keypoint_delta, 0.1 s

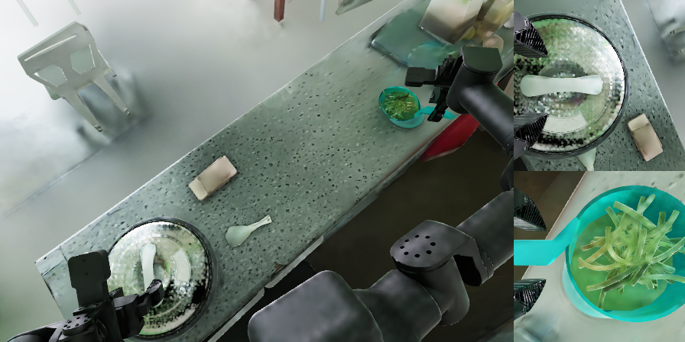R 586 884 571, 20 98 9, 23 -14 96, 57. L -251 702 9, -9 93 36, 97 0 23, 65. Camera 1010, 0 93 37, 100 0 0

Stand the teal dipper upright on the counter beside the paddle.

R501511499510494539491505462 L500500500495500499504500501
